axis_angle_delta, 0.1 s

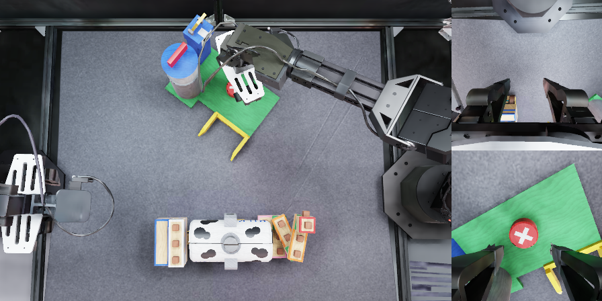R 253 -33 70, 0 0 -100, -91 -42 0, 52. L -13 308 199, -2 -2 -100, 100 -2 -2, 53. Camera 2 -9 844, 12 0 -99, 0 -100 0

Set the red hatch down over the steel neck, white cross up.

right position: -0.2 0.3 -0.4; rotation: -0.21 0.47 0.86 0.6; gripper: 5.4
left position: 0.2 -0.2 -0.4; rotation: 0.84 -0.51 0.19 1.2; gripper: 5.4
